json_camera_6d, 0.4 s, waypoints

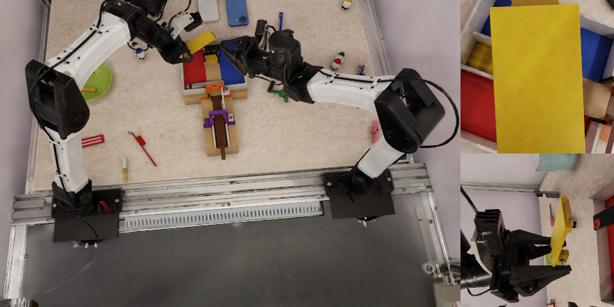R -9 -280 826, -82 -43 38, 27 30 91, 39. L -129 -291 900, 53 12 84, 50 76 -42, 41. Camera 912, 0 -28 -96
{"right": {"position": [-0.009, -0.280, 0.826], "rotation": [0.512, -0.849, 0.132, 0.267, 0.303, 0.915], "gripper": 0.039}, "left": {"position": [-0.129, -0.291, 0.900], "rotation": [0.687, -0.640, -0.344, 0.498, 0.760, -0.418], "gripper": 0.041}}

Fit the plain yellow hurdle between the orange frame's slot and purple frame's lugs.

{"right": {"position": [-0.009, -0.280, 0.826], "rotation": [0.512, -0.850, 0.129, 0.278, 0.305, 0.911], "gripper": 0.040}, "left": {"position": [-0.117, -0.291, 0.878], "rotation": [0.674, -0.607, -0.421, 0.457, 0.791, -0.407], "gripper": 0.030}}
